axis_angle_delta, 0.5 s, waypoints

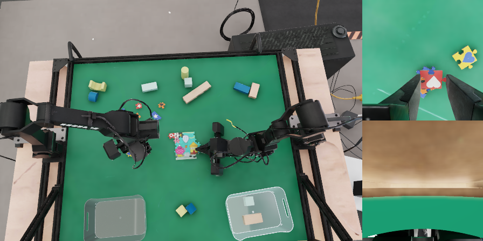R -25 -73 10, 10 90 -43, -99 12 0, 0. L 8 158 35, 1 0 -100, -47 88 0, 24. Camera -204 -12 971, 29 0 -96, -5 -100 -1

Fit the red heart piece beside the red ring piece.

right position: 0.0 -0.3 -0.5; rotation: -0.96 -0.25 0.10 1.4
left position: 2.5 -9.8 -0.8; rotation: -0.01 0.00 -1.00 23.8; gripper: 2.0
